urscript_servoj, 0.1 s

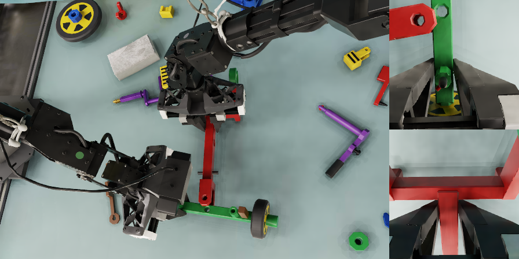R joints -7 28 4 12 60 72, 23 -19 31, -17 1 -99, 4 -100 -2, 15. L joints -17 18 20 -3 30 -9, -135 22 43, -11 -35 -93, -99 10 7, 15. Camera -244 -205 707, 34 29 -89, 10 -96 -27
servoj([-0.1307, 0.4816, 0.0621, 0.2143, 1.0462, 1.2625]) # right
rq_move(198) # right
servoj([-0.2922, 0.3071, 0.3463, -0.0595, 0.5165, -0.1613]) # left
rq_move(197) # left

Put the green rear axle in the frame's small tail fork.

servoj([-0.1242, 0.4826, 0.0603, 0.2134, 1.0497, 1.2574]) # right
rq_move(255) # right
servoj([-0.2783, 0.3062, 0.3568, -0.0626, 0.5159, -0.1606]) # left
rq_move(255) # left
